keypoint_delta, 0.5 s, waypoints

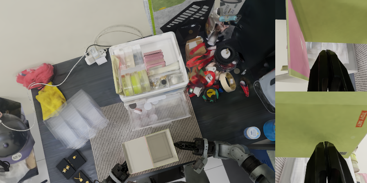R 94 877 -2, -99 2 11, -2 -100 0, 0. L -54 875 -43, 67 -1 74, 0 100 1, 0. Camera 1006, -5 97 22, 100 5 0

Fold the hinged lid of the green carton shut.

R499499500500496503500496503 L499500499499500500499500501
